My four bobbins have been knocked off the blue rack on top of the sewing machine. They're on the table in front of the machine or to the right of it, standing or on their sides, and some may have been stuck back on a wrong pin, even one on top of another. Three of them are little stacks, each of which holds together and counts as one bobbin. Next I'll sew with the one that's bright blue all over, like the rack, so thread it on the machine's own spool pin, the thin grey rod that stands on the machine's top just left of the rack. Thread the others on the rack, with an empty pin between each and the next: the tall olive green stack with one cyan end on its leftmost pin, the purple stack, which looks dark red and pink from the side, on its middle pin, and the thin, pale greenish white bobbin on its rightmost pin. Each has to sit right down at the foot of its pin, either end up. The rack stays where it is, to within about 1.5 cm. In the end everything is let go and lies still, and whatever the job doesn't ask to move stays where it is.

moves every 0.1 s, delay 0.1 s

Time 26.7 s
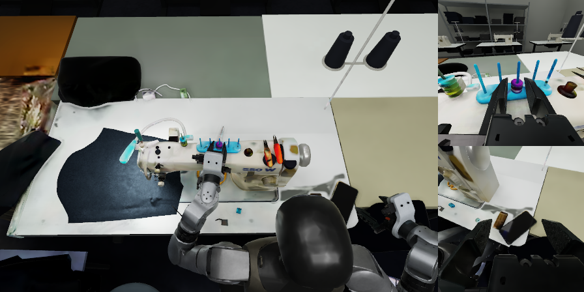C563 R606691303466561571592505540083e608680237 L497673342515510598599500485026e472693267

L492492472497503498500
L490492476495507497500
L481491482490510496500
L473493488486511495500
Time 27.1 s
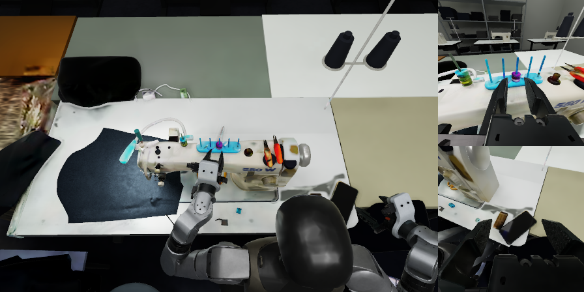C563 R606691303466561571592505540083e608680237 L495671333521514597598498479026e468690261

L457492490487503497500
L447492490490494500500
L445493493493488504500
L448494498494486506500
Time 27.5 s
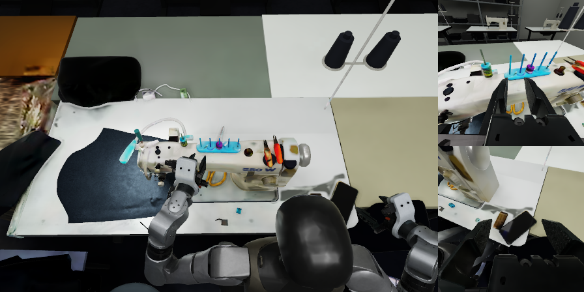C563 R606691303466561571592505540083e608680237 L481669329523529593597495477026e461680256

L463501511495488504500e493483498
L476508522496491503500e495487505
L489510525498495501500
L494510523500497500500
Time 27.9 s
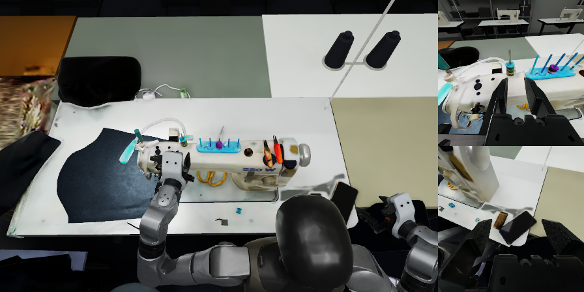C563 R606691303466561571592505540083e608680237 L471669332512535593599499487026e459675255

L495506514
L495503507
L495500502
L496498501
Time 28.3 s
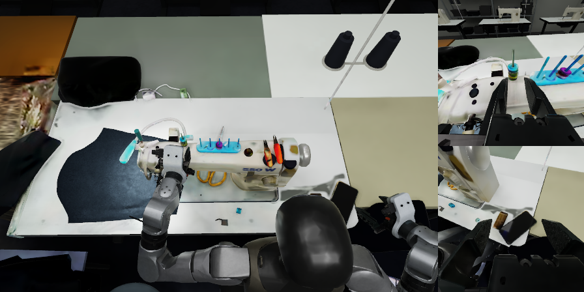C563 R606691303466561571592505540083e608680237 L471672338511536593599499489026e459675258

L496498500
L495497500
L496497500
L497498500
L498499500
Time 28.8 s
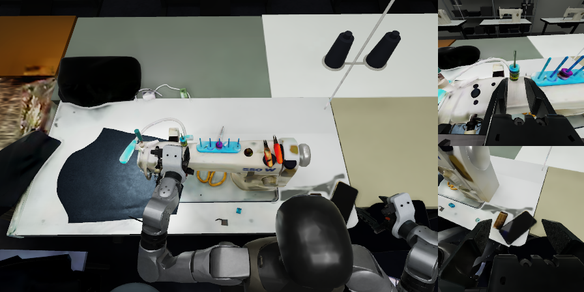C563 R606691303466561571592505540083e608680237 L470672338510535593599499490026e459675258

hold
hold
hold
hold
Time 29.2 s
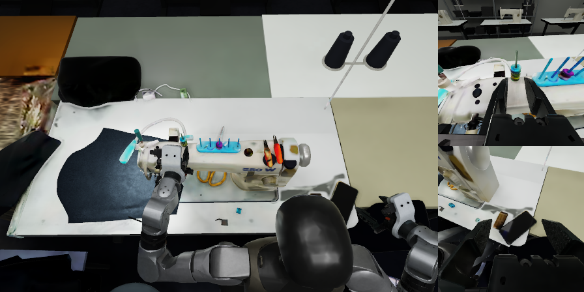C563 R606691303466561571592505540083e608680237 L469672338509535593600499490026e459675258

L500502505
L500505510
L500507512
L501508511
L502506509
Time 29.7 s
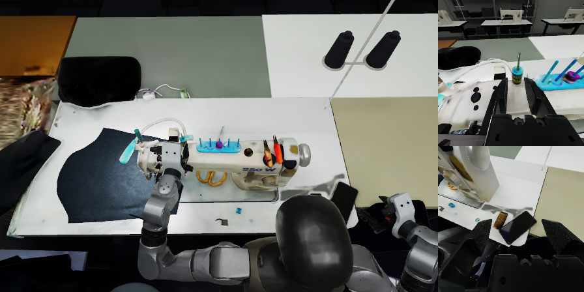C563 R606691303466561571592505540083e608680237 L469673341509535593600499491026e459675260

L502505509
L502503506
L501502503
hold
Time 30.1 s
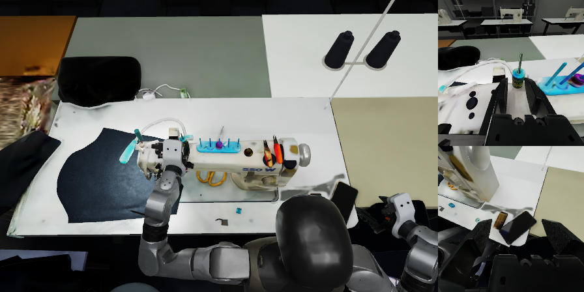C563 R606691303466561571592505540083e608680237 L469674343509535593600499491026e459675261

hold
hold
L502501501
L503501501
L502501501
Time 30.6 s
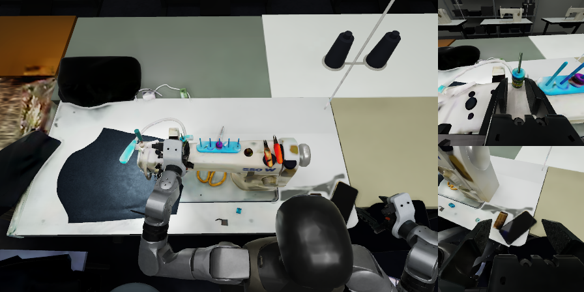C563 R606691303466561571592505540083e608680237 L469674343509535593600499490026e459674261

hold
L501500500500500500483
L501500500500500500483
L501500500500500500489
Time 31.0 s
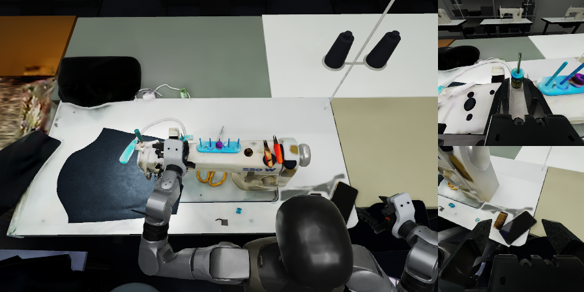C563 R606691303466561571592505540083e608680237 L470675343509535593600499490020e459675262

L501500500500500500490
L501500500500500499490
L501494500
L501489500
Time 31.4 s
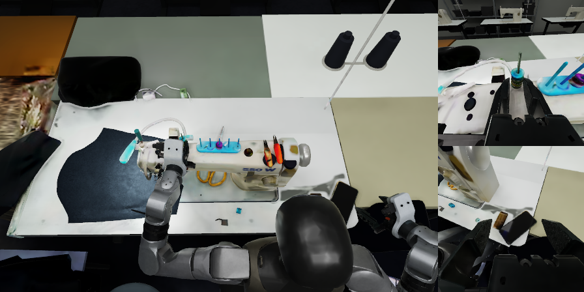C563 R606691303466561571592505540083e608680237 L470675343509535593600500491020e459675262

L501481500
L500475500
L500473500
L500472500
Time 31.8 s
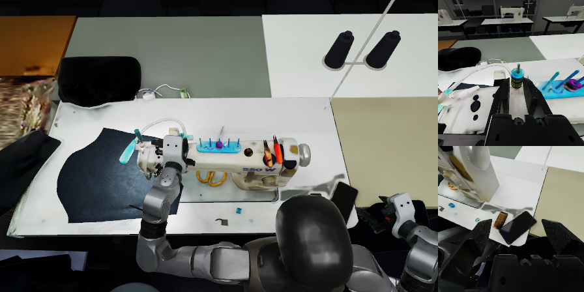C563 R606691303466561571592505540083e608680237 L470669343508536593600500491020e458670264

L500472500
L500472500
L500476499
L500478499
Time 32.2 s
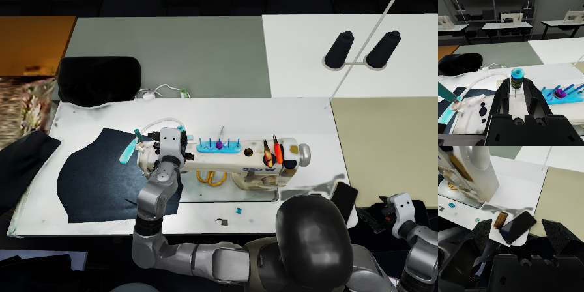C563 R606691303466561571592505540083e608680237 L470659344509534594600501491020e457664266

L500488500
L499497500e501497504
L499502500e501502504
L498502500
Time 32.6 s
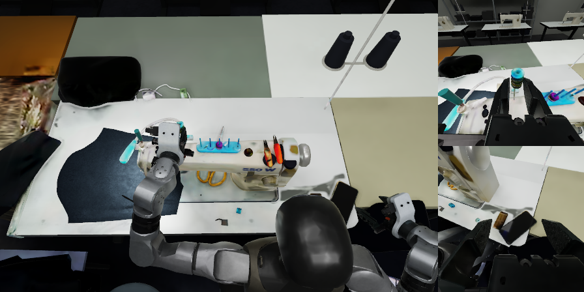C563 R606691303466561571592505540083e608680237 L470654343510534593599500490020e457659266

L497504500
L498502500
L498501500
hold
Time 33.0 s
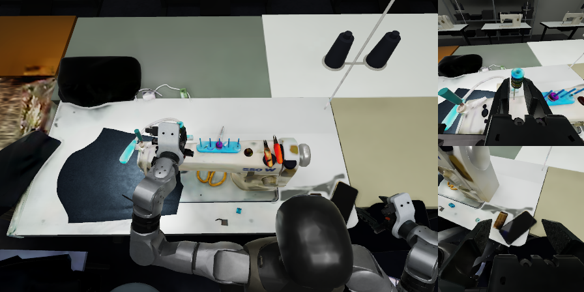C563 R606691303466561571592505540083e608680237 L470654343510535593600499490020e457660267

hold
hold
hold
L507495499500503501490
L513490498500506501490
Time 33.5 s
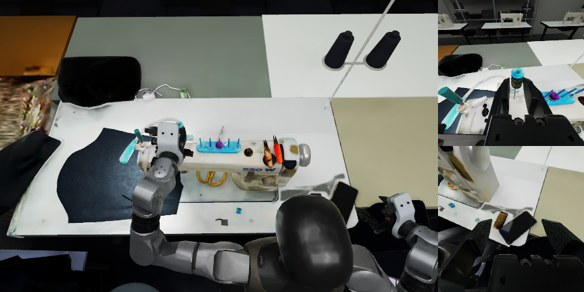C563 R606691303466561571592505540083e608680237 L470655343509535593600499490020e457660267

L524492496500512500490
L532497494499517499490
L530503494499516499490
L525507494499512501490
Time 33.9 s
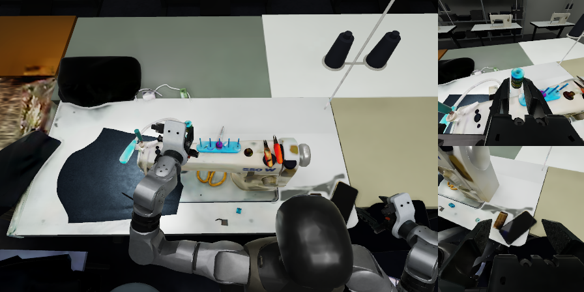C563 R606691303466561571592505540083e608680237 L476652343520535592598499479020e457657267

L515510497500507501490
L509512498500503500490e501516505
L503507499e501513505
L501502499
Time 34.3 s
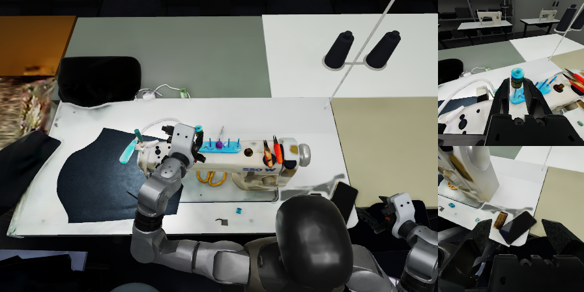C563 R606691303466561571592505540083e608680237 L483656341531536588595497468020e457660268

hold
hold
hold
L500498500
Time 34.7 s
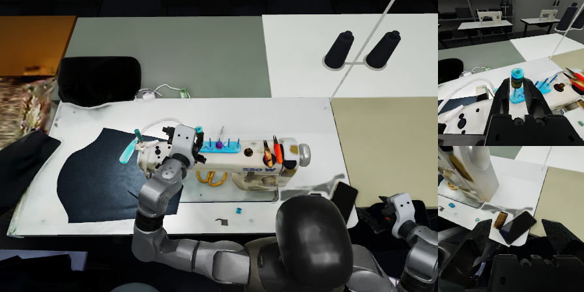C563 R606691303466561571592505540083e608680237 L483656341530537588595498468020e457661269

hold
hold
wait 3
L500503500
L500505501
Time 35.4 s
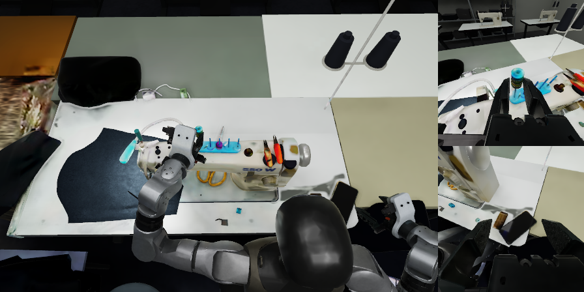C563 R606691303466561571592505540083e608680237 L483656341530536588595498468020e457661269

L499509501
L499511500
L499508500
L500502500
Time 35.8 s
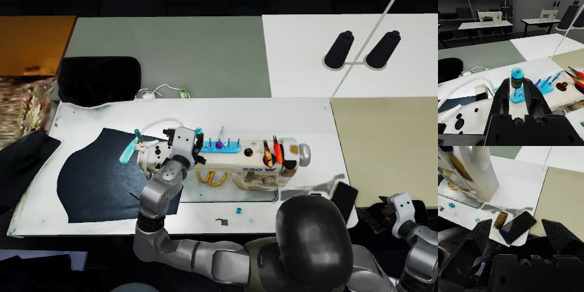C563 R606691303466561571592505540083e608680237 L483659341530536588595498469020e458664269

hold
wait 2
L501502499
L501504499
L501505499
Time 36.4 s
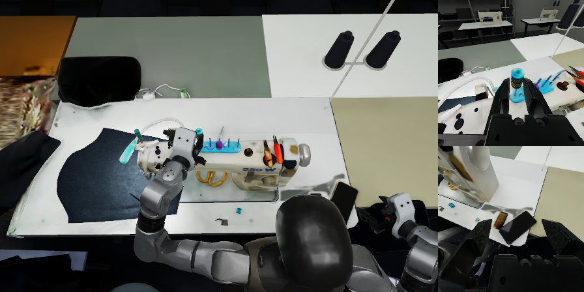C563 R606691303466561571592505540083e608680237 L483659341530536588595498468020e458665269

L500505500
L500505500
L500505500
L500503500
